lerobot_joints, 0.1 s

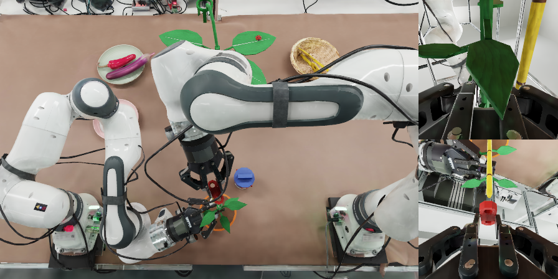R joints 34 17 45 -87 20 78 58, 20 9 410, -59 -26 -77, 42 -91 -1, 24. L joints -14 79 -56 -157 -143 68 72, -3 -6 242, 40 -88 25, 91 41 -1, 16. Camera -84 17 1053, 35 1 -94, 0 -100 -1
{"right_j1.pos": 33.7, "right_j2.pos": 17.4, "right_j3.pos": 45.4, "right_j4.pos": -87.2, "right_j5.pos": 19.9, "right_j6.pos": 78.4, "right_j7.pos": 57.6, "right_grip.pos": 28, "left_j1.pos": -14.3, "left_j2.pos": 79.0, "left_j3.pos": -55.9, "left_j4.pos": -157.4, "left_j5.pos": -142.6, "left_j6.pos": 68.1, "left_j7.pos": 72.4, "left_grip.pos": 19}

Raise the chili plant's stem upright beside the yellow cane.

{"right_j1.pos": 33.2, "right_j2.pos": 16.4, "right_j3.pos": 45.4, "right_j4.pos": -89.7, "right_j5.pos": 20.3, "right_j6.pos": 79.8, "right_j7.pos": 56.7, "right_grip.pos": 0, "left_j1.pos": -14.1, "left_j2.pos": 79.5, "left_j3.pos": -55.7, "left_j4.pos": -157.3, "left_j5.pos": -142.2, "left_j6.pos": 67.5, "left_j7.pos": 71.8, "left_grip.pos": 18}
